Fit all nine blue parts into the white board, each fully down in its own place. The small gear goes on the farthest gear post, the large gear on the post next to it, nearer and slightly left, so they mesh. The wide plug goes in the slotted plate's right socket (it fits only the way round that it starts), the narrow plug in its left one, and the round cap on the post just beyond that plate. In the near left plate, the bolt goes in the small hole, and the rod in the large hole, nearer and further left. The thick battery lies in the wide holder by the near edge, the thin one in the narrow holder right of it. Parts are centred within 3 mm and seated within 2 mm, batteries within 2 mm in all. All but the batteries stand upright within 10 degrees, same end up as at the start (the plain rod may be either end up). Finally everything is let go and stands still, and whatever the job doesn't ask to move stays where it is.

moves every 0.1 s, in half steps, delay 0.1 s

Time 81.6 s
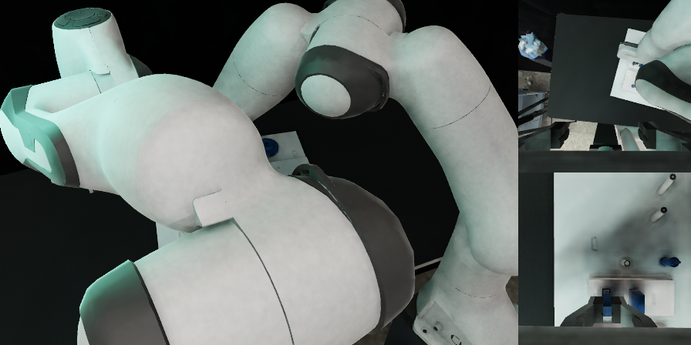C546 R455734454500600500597500523008e529605410 L442660398498600501588501548078e498578296

R497502501
R496502502
R496502502
R497504501
R497504501
R499504502
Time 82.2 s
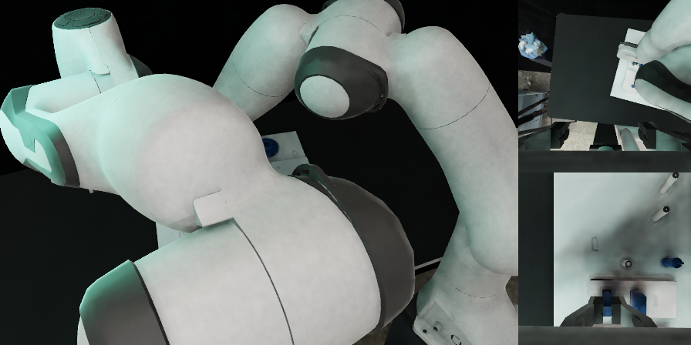C546 R454734454500600500597500523008e529605410 L442660398498600501588501548078e498578296

R499504502
hold
hold
hold
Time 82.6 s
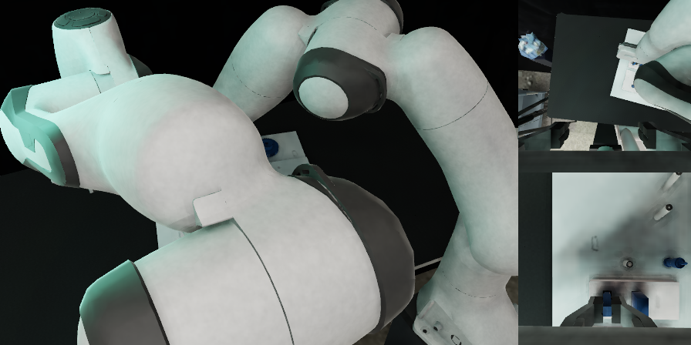C546 R454735454500600500597500523008e528606410 L442660398498600501588501548078e498578296

hold
R500500500
R500502500
R500504500
R500504500
R500506500
R500506500
R500506500
R500506500
R500506500
R500506500
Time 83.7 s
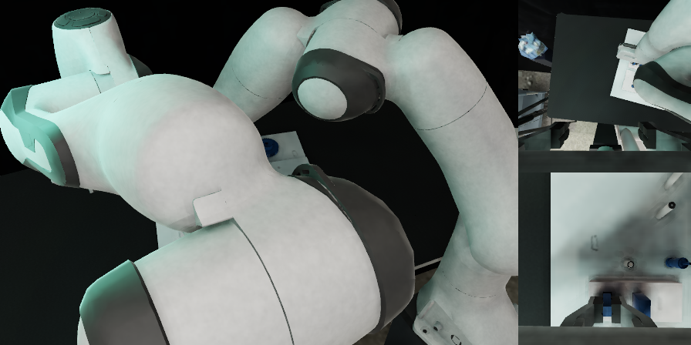C546 R454736454500600500597500523008e528606410 L442660398498600501588501548078e498578296

R500504500
hold
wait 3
R500502500500500500515
R500502500500500500515
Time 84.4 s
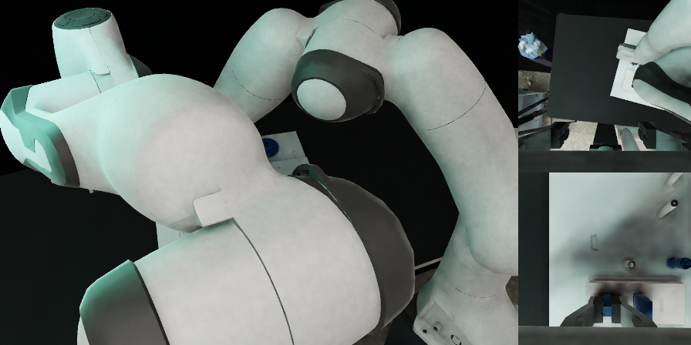C546 R454736454500600500597500523008e528607410 L442660398498600501588501548078e498578296

R500502500500500500514
hold
hold
hold
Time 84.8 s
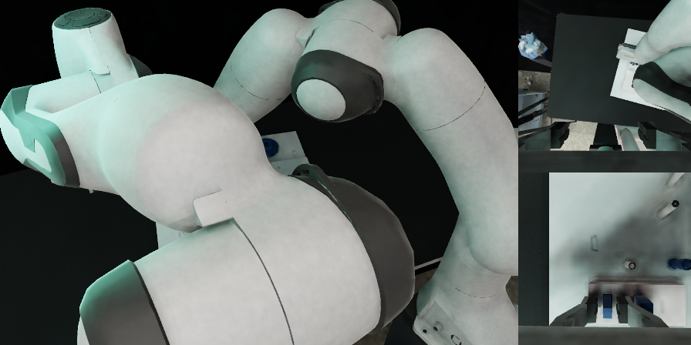C546 R454737455500600500597500523021e528607410 L442660398498600501588501548078e498578296

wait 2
R504484498
R507468497
R513446502
R519424508
R554426538499500497513
R593434566498500496513
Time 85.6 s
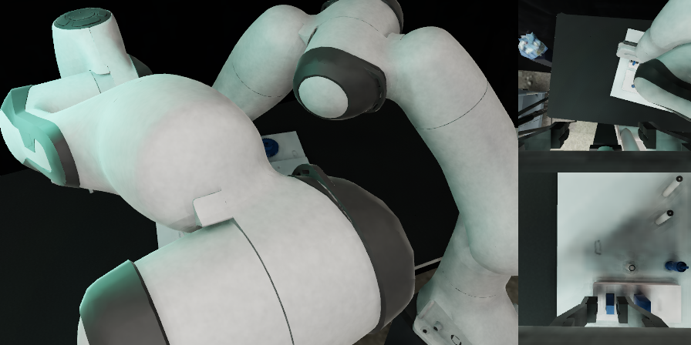C546 R453732457498600501597502523027e530605411 L442660398498600501588501548078e498578296

R614460577499500494507
R618482575
R594500547
R564508523
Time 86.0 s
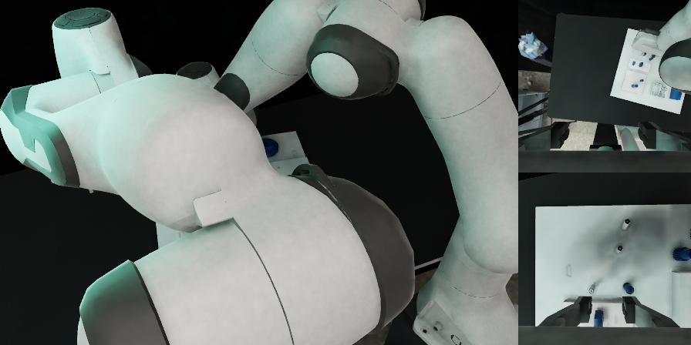C546 R468730470500600500597500523034e535601415 L442660398498600501588501548078e498578296

R536508500
R517506489
R509502487
R507500490
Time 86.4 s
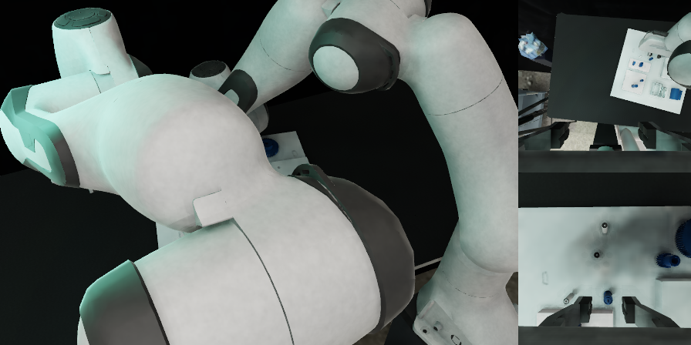C546 R471731471500600500597500523034e536601417 L442660398498600501588501548078e498578296

R508500491
R507500493
R507500493
R507500493
R507500493
R507500493
R506498494
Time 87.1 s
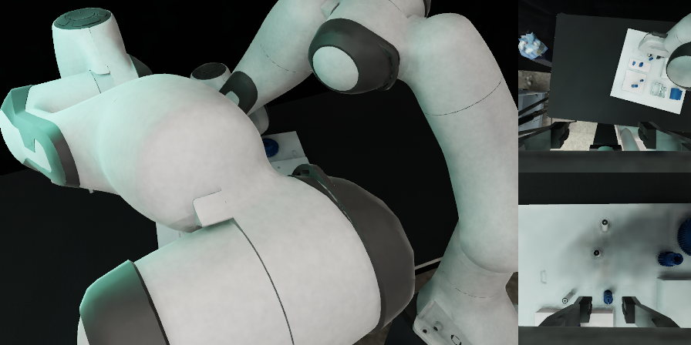C546 R471732471500600500597500523034e536601417 L442660398498600501588501548078e498578296

R503496495
R502494497
R503492499
R502492501
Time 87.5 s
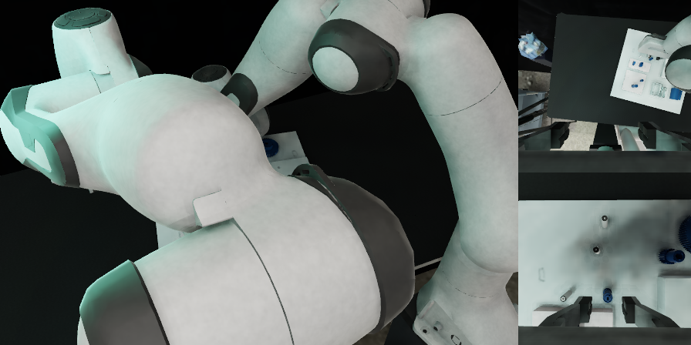C546 R471733470500600500597500524034e536601417 L442660398498600501588501548078e498578296

R503492502
R503492502
R504494501
R504496498
hold
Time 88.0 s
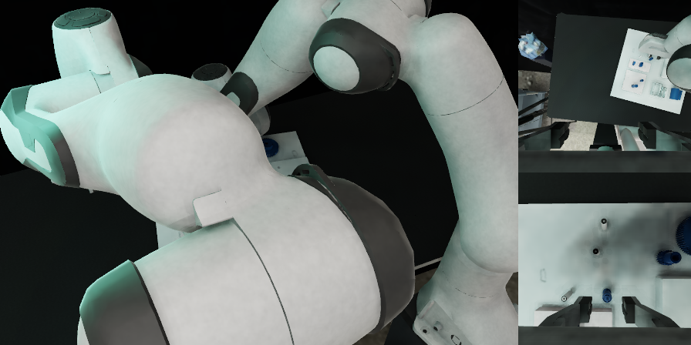C546 R472732471500600500597500523034e536600416 L442660398498600501588501548078e498578296

hold
hold
hold
hold
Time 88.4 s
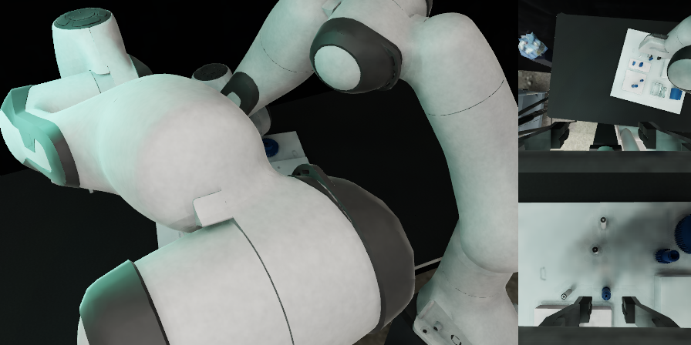C546 R472732470500600500597500524034e536600416 L442660398498600501588501548078e498578296

hold
R496510502
R492520505
R492528505
R493536503
R493538503
R493538503
R491534503
R490528505
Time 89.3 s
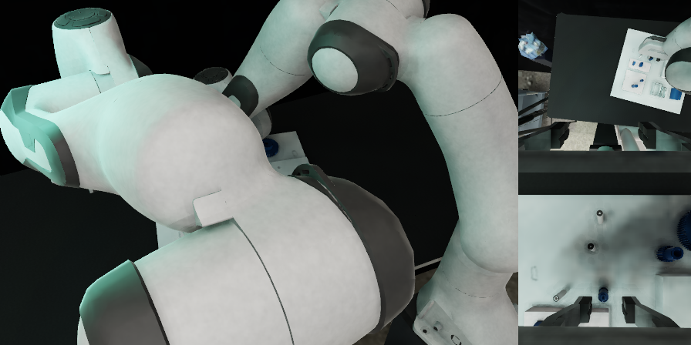C546 R473734470502600500597499523034e535601417 L442660398498600501588501548078e498578296

R487524506
R487522506
R487520506
R487522506
R487522506
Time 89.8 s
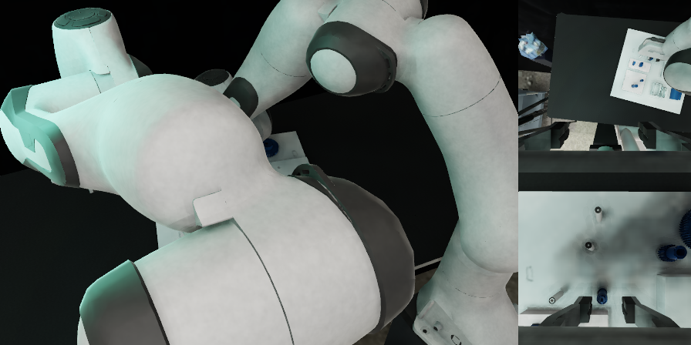C546 R473735470501600500597499523034e535602417 L442660398498600501588501548078e498578296

R488522504
R488518504
R492510505
R494504506
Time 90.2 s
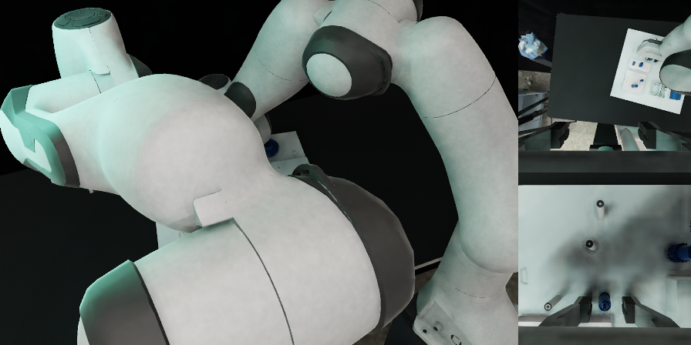C546 R473738470501600500597499523034e534604417 L442660398498600501588501548078e498578296

R495498504
R497498505
hold
hold
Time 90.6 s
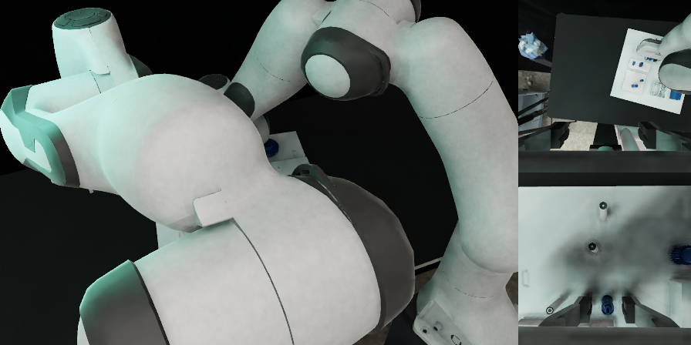C546 R472738470500600501597500523034e533604418 L442660398498600501588501548078e498578296

hold
hold
hold
hold
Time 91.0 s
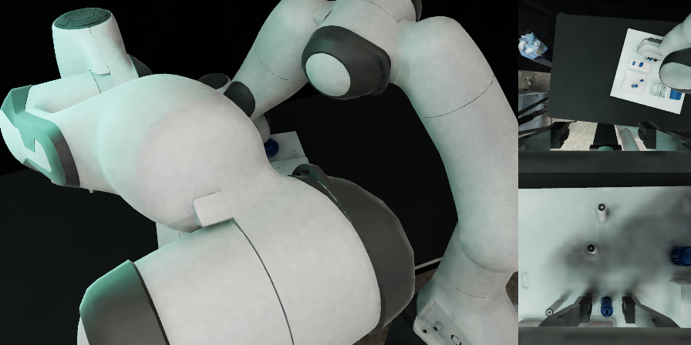C546 R472738471500600500597500523034e534604418 L442660398498600501588501548078e498578296

R501500498500500500466
R501500498500500500466
R500498500500500500483
R500498500500500500489
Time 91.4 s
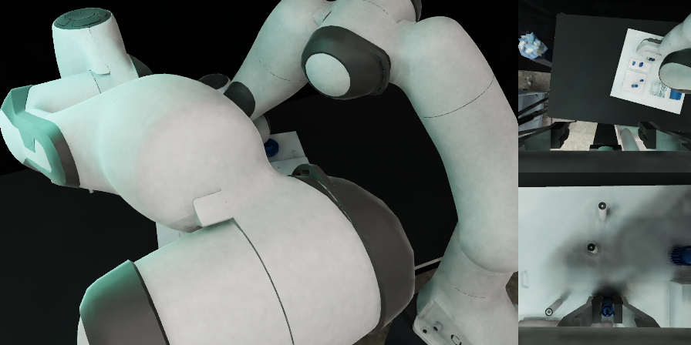C546 R472738470500600500597500523012e534604418 L442660398498600501588501548078e498578296

R500498500500500500489
R500498500500500500489
R502486497
R505474496
R505454496
R505434496
R479426489
R453428481
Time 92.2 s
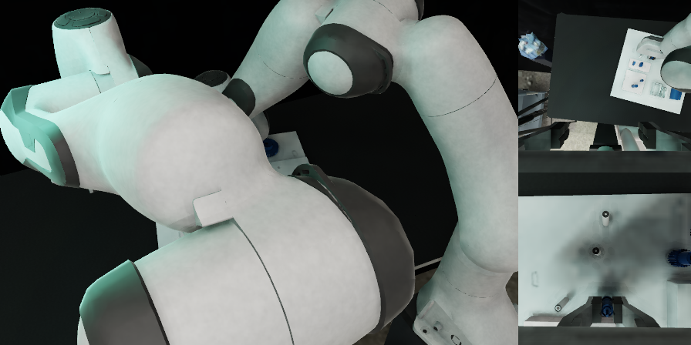C546 R470734471499600500597501523012e534603417 L442660398498600501588501548078e498578296

R437452476
R427480473
R444506480501504496490
R462526489502504494490
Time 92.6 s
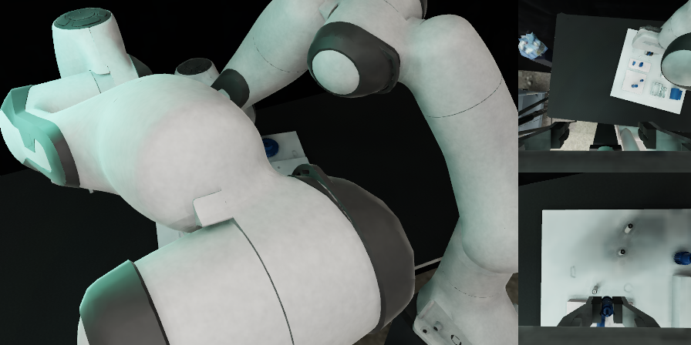C546 R460727467498600499597502525012e534602415 L442660398498600501588501548078e498578296

R482532498502506494490
R495530504502506494490
R499518504502506497490
R498508503502506497490
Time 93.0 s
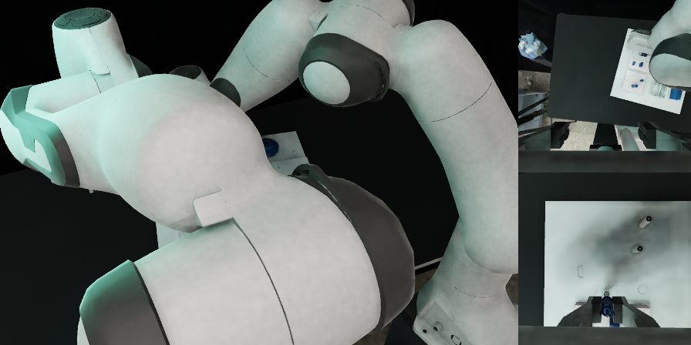C546 R458732466499600499597501525012e531605415 L442660398498600501588501548078e498578296

R498502503502506497490
R497500505504506498490
R498500503502506497490
R499502504502506497490
R501504503502506497490
R501504503502506497490
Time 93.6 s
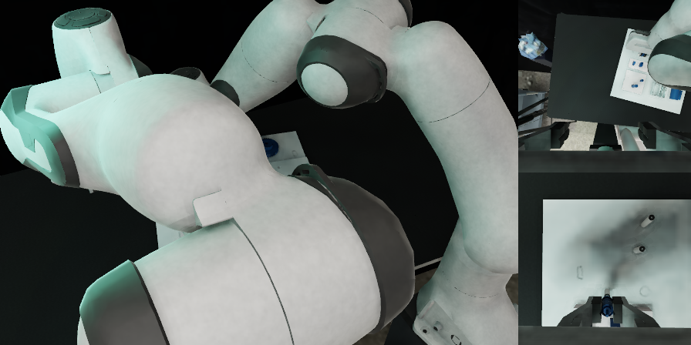C546 R458732467499600499597501525012e531606415 L442660398498600501588501548078e498578296

R501504503
R501504503
hold
hold
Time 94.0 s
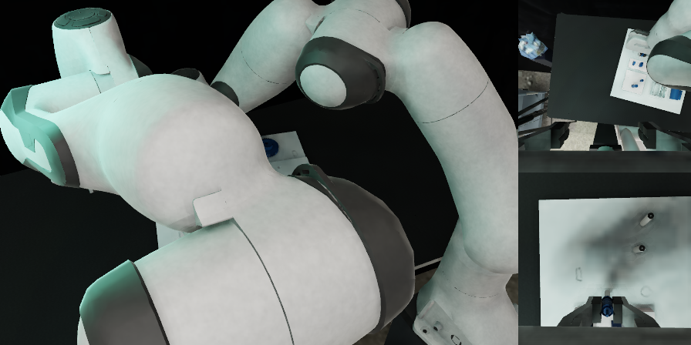C546 R458733467500600499597500522012e531606415 L442660398498600501588501548078e498578296

hold
hold
hold
hold
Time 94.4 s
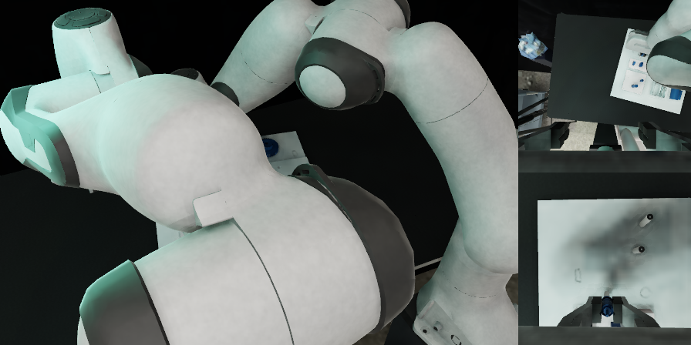C546 R458733467500600500597500523012e530606415 L442660398498600501588501548078e498578296

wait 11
R500500500
hold
R500502500
hold
hold
R500504500
R500504500
R500504500
hold
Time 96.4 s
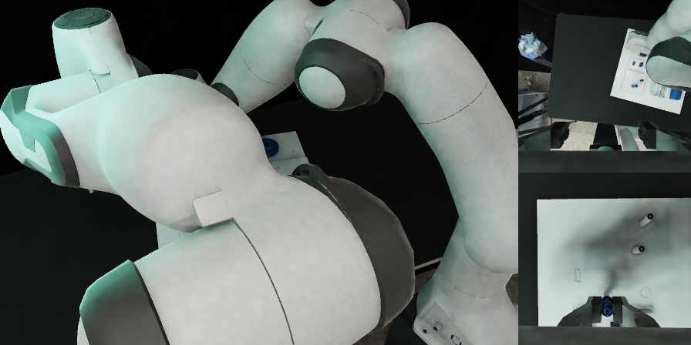C546 R458733467501600500597499523012e530607415 L442660398498600501588501548078e498578296

R499502502
R499502502
hold
R497502501
R497504501
R497504501
R497504501
R496504502
R496504502
